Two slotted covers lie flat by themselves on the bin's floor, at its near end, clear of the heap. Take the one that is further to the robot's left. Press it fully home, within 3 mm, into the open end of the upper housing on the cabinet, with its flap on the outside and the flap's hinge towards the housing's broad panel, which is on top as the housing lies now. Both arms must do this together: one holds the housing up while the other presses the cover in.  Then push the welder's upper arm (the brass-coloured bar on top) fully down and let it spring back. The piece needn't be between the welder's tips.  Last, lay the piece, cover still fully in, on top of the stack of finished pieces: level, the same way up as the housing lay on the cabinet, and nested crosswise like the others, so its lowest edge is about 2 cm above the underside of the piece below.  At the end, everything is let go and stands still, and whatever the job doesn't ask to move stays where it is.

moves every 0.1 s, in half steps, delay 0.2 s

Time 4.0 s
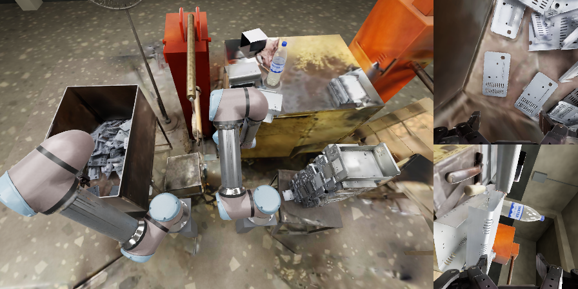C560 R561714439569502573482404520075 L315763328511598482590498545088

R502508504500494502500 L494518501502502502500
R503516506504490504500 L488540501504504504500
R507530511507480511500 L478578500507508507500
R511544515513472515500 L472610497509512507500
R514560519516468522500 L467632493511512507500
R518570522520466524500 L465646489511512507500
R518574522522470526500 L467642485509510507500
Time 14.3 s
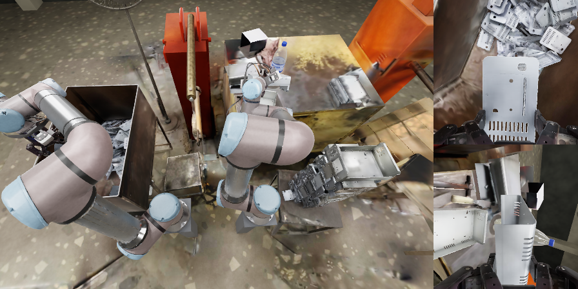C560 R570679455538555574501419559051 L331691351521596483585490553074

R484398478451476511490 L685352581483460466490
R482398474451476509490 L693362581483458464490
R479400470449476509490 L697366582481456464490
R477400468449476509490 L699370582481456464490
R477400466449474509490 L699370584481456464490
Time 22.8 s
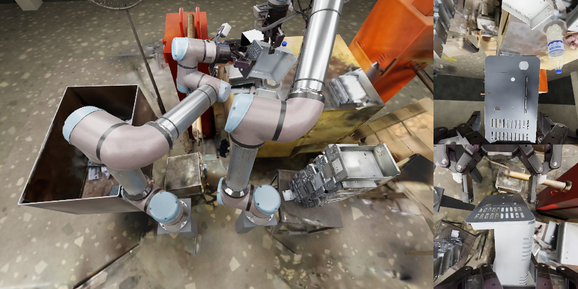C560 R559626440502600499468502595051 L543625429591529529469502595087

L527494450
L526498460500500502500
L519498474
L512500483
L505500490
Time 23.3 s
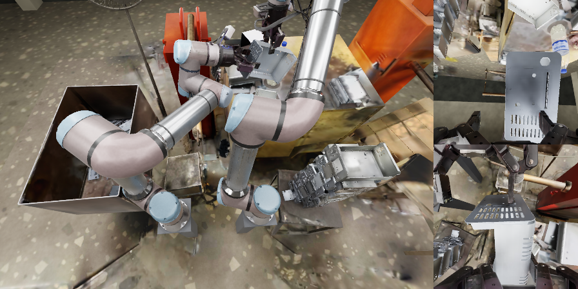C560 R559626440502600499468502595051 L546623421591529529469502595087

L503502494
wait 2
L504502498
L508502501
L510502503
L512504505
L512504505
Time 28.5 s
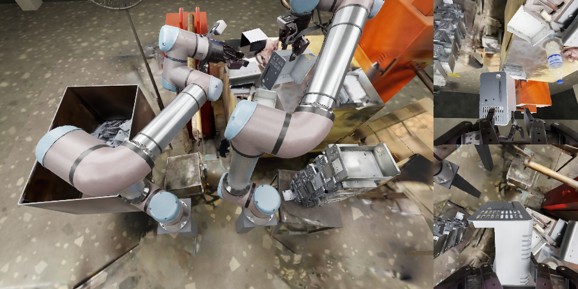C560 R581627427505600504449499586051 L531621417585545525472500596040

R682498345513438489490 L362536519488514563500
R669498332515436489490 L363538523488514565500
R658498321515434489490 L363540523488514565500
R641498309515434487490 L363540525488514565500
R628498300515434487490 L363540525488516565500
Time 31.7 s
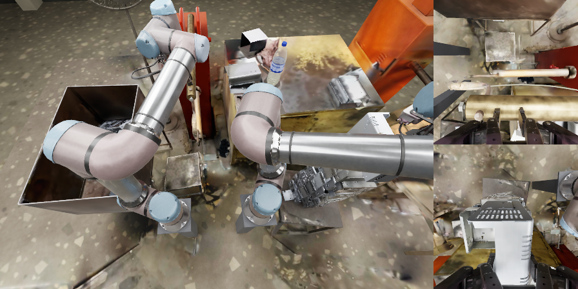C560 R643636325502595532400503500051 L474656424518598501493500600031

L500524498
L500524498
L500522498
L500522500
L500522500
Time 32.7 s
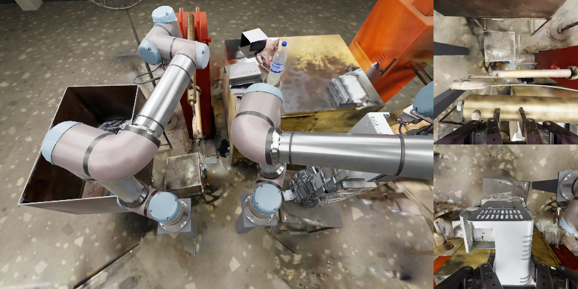C560 R643636325503595532400503500051 L474661424518598501493500600030

L500514498
L500514498
L500512498
L500512498
L500512498
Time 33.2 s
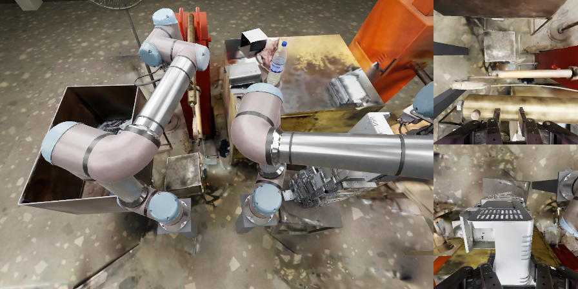C560 R644636325503595532400503500051 L474663424518598501493500600030

L500512498
L500514498
L500500500
L500500500500500500500
L500498500
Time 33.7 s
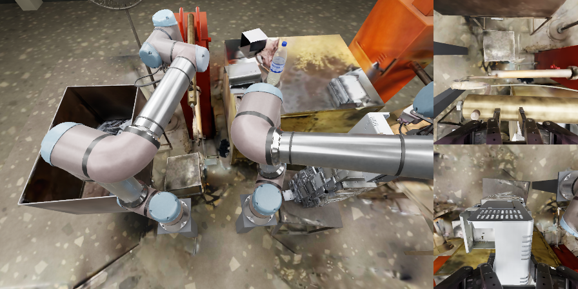C560 R644636325502595532400503500051 L474664424518598502493499600030

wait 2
R499502494 L500478500
R497502486502498500490 L500456500
R496510481504498500490 L492422495
R496516481 L485394490
R495528485 L460386476
R497538492 L435386463
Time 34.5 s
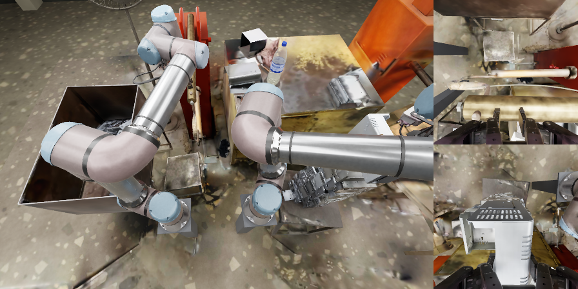C560 R643637323502595533400502500051 L474659424518598502493499600031

R498544496 L420400456
R500544498 L412414451
R500538498 L424434456
R500530500 L437450464
R500520500 L458466474
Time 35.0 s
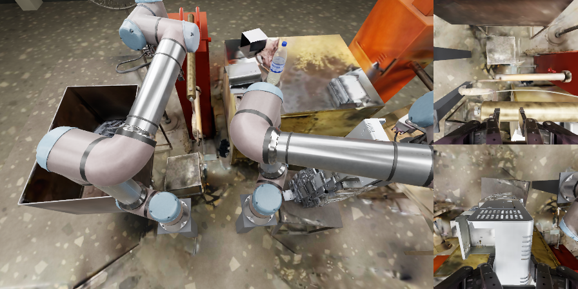C560 R643642322502594534400502499051 L464644419518598502493499600031

R500512500 L474478483
R500506500 L487486491
L493490493
L498494496
L500494498
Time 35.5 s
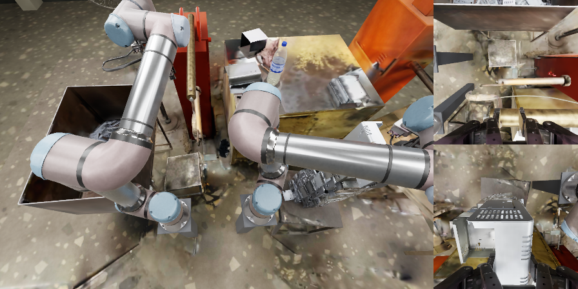C560 R643645322502594534400502499051 L458639415518598502493499600031

L500496498
hold
hold
R500500500
R500502500
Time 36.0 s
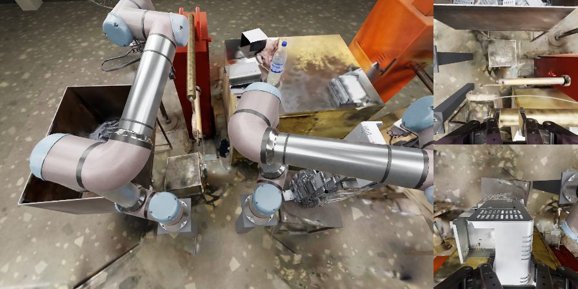C560 R643646322502594534400502499051 L458638415518598502493499600031

hold
R500504500
R500506500
R500506500
R500506500
R500506500
R500506500
R500508500
R500508500
R500506500
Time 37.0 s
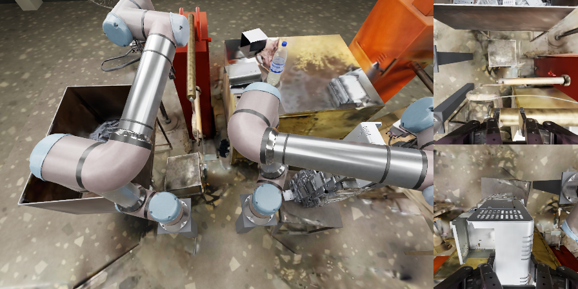C560 R643646322502594534400502499051 L458638415518598502493499600031

R500506500
R500506500
R500506500
R500506500
R500506500
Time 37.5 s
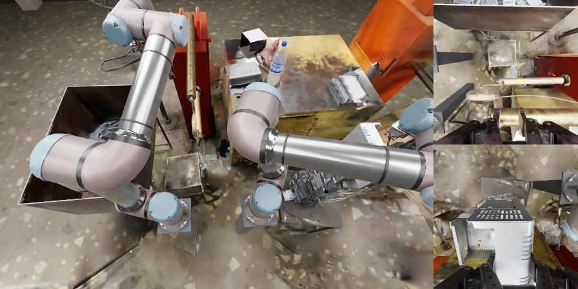C560 R643647322502594534400502499051 L458638415518598502493499600031

R500506500
R500506500
R500500500
hold
R500498500
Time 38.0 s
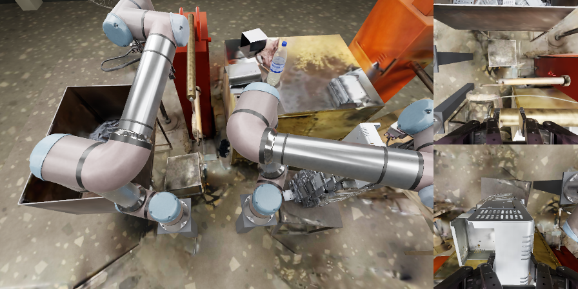C560 R643648322502594534400503499051 L458638415518598502493499600031

R498496500
R498496500
R500496498500500500519
R500498498500500500519
R500498498500500500519
R500498500500500500519
R500500500500500500518
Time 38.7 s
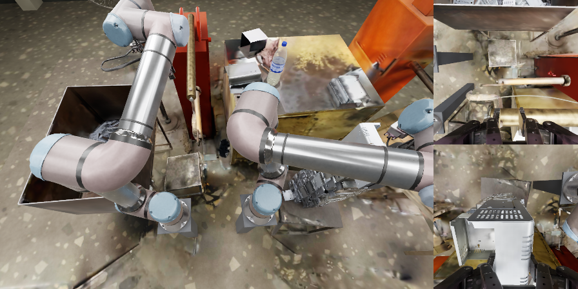C560 R643648322502594534400503499051 L458638415518598502493499600031

hold
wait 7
R501500486
R501500470502500500500
R501500452504500500500
R500500440
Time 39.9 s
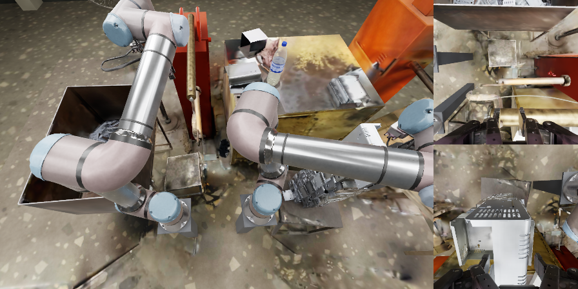C560 R643648321502594534400503499069 L458638415518598502493499600031

R500498442506500499500
R501498448
R500498464
R500498476
R499498486
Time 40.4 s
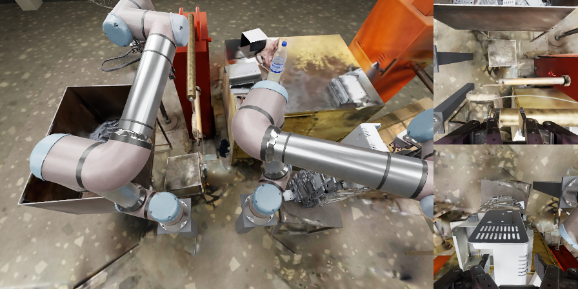C560 R643648314502593536400503499069 L458638415518598502493499600031

R501498492
R500498496
hold
hold
hold
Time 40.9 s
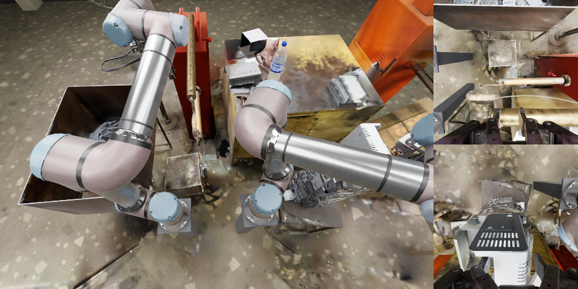C560 R643648311503593537400503499069 L458638415518598502493499600031

hold
R502500500500500500460
R502498500500500500460
R504498498500500500460
R504498498
R504498500500500500460
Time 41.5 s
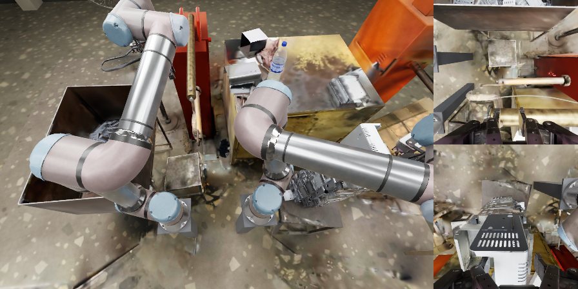C560 R643648311503593537400503499064 L458638415518598502493499600031

R502498500500500500460
R502500500500500500460
R500500500500500500460
R518498500500500516490 L500500500500500500540
R534496499501500530490 L500500500500500500540
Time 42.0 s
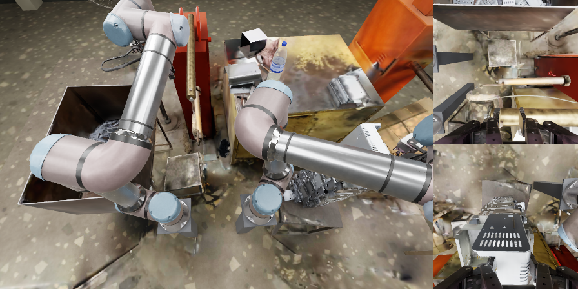C560 R644647311503593537400503499051 L458638415518598502493499600031

R562498500500500558490 L500500500500500500540
R587502498500500580490 L500500500500500500540
R605512498501500597490 L500500500500500500540
R615522499500500606490 L500500500500500500525
R610526501499500612490 L500500500500500500517
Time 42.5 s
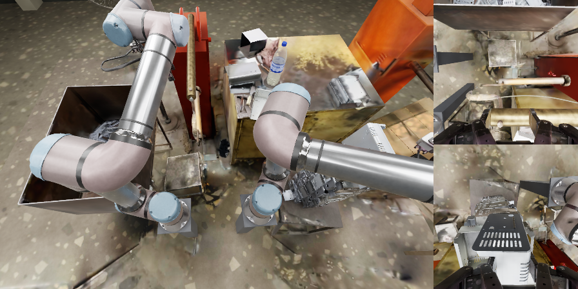C560 R650647311484591538402483500051 L458638415518598502493499600066

R602528500499500614490 L500500500500500500516
R576536501499500616490
R554546501499500616490
R530564503501500617490
R512578501501500617490
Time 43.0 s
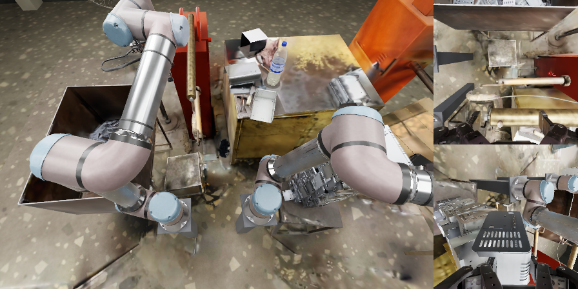C560 R666650311437568538427432500051 L458638415518598502493499600087

R502586500501500609490
R498590500500500600490
R496578500502498581490
R496568500502498564490
R498546500502498542490
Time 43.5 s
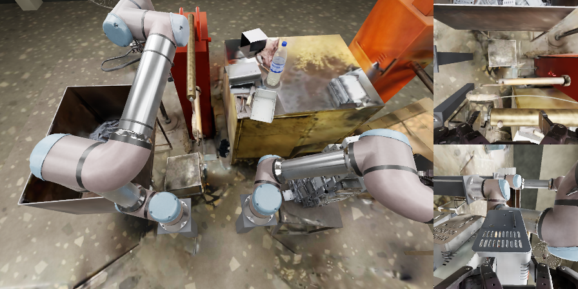C560 R668662311410522539476403500051 L458638415518598502493499600087

R498528500501500526490
R498516500501500514490
R498508500499500508490
hold
hold
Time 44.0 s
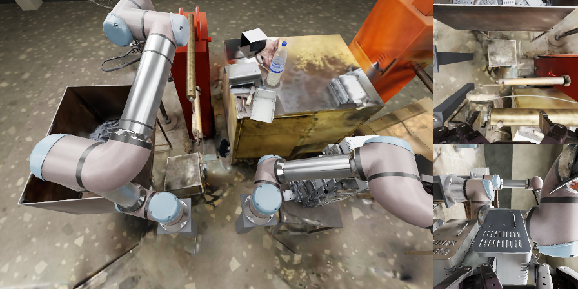C560 R668669311408502538497400499051 L458638415518598502493499600087

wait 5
R500500500500502498490
R500502502498504496490
R500504504499506494490
R499506506497508492490
R498502504497506494490
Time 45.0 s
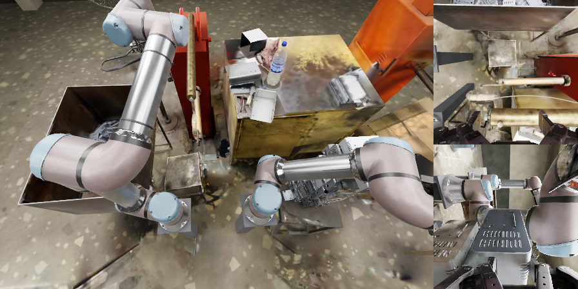C560 R668669311408501539499400500051 L458638415518598502493499600087

R498504504497506494490
R498504502496504496490
R498504504498504496490
R500504502
R500504502
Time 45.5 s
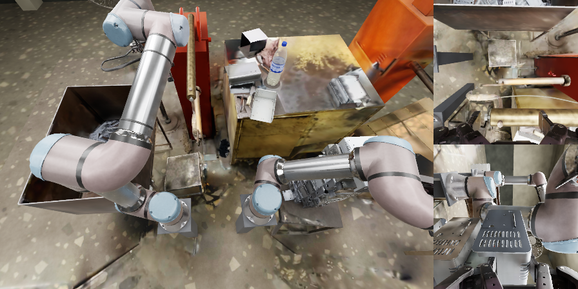C560 R667670312409504542496400501051 L458638415518598502493499600087

R500504502
R500506502
R500506502
R500504500
R500506500
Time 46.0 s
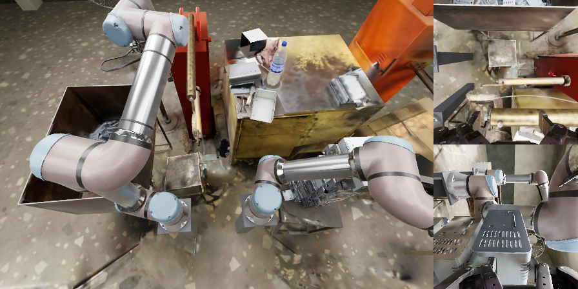C560 R667671312410505543495400501051 L458638415518598502493499600087

R500506500
R500500500
hold
hold
hold
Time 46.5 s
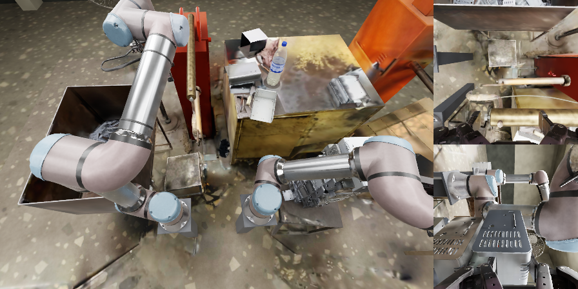C560 R667672312410505543495400501051 L458638415518598502493499600087

R500500500500500500515
R500502500500500500515
R500504500500500500515
R500506500500500500515
R502506500500500500515
R504506498500502498500
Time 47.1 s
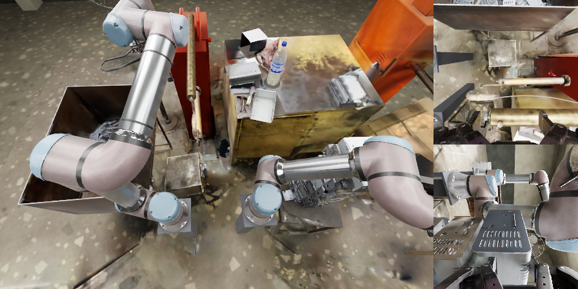C560 R667672312410505543495400501058 L458638415518598502493499600087

R513506495496506496500
R521504490495508491500
R536502485491514485500
R546500480490516481500
R551496475488518479500
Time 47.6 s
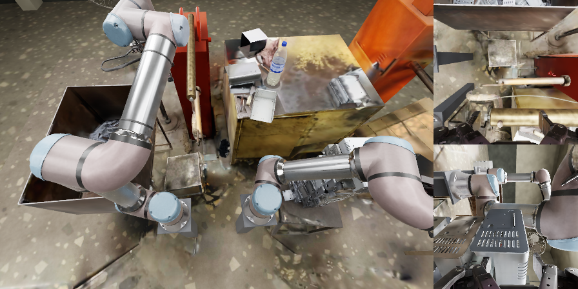C560 R668672312410506544494400502066 L458638415518598502493499600087

R551492469488520479500
R543488468490516483500
R533484469491514487500
R522488478495510491500
R514494485496506496500
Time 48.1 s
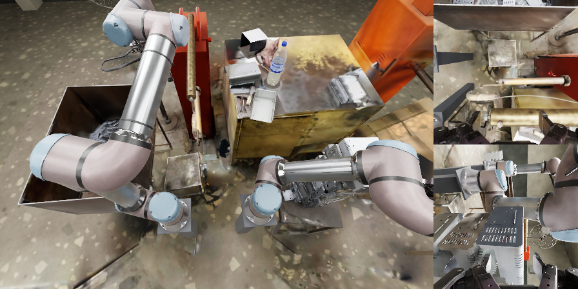C560 R675671308416519551483402509066 L458638415518598502493499600087

R507498491
R504502496
R502504498
R502504498
R502504498
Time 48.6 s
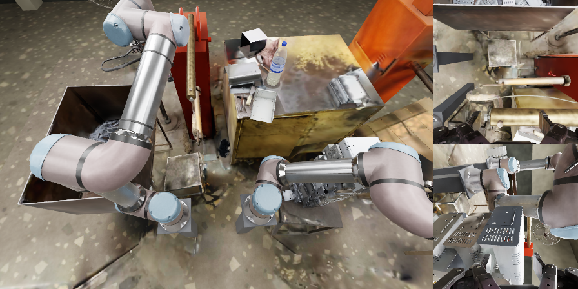C560 R677669306419523554480403512066 L458638415518598502493499600087

hold
hold
hold
hold
hold
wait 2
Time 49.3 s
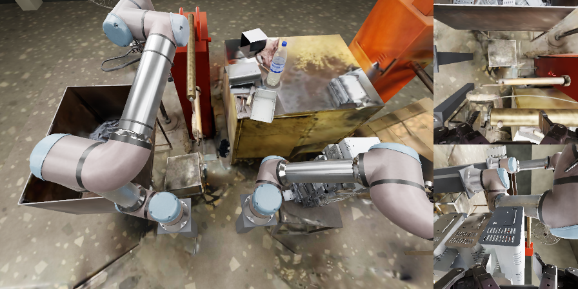C560 R678670305419522554481403512066 L458638415518598502493499600087

hold
hold
hold
hold
hold
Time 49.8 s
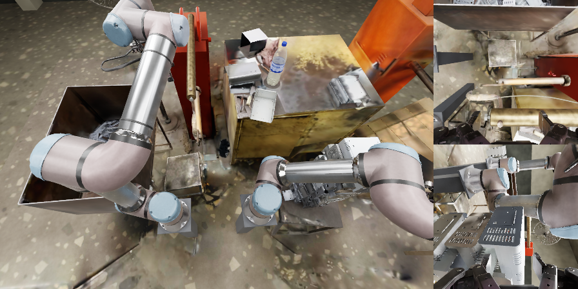C560 R678670305419522554481403512066 L458638415518598502493499600087

hold
hold
hold
hold
hold
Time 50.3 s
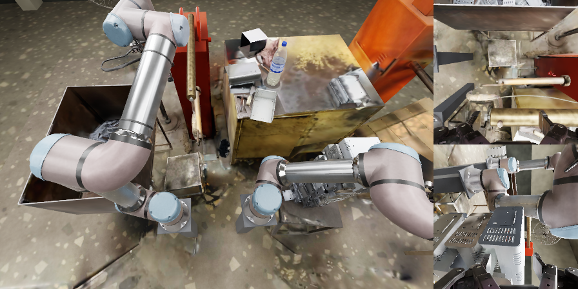C560 R677670305419522554481403512066 L458638415518598502493499600087

done
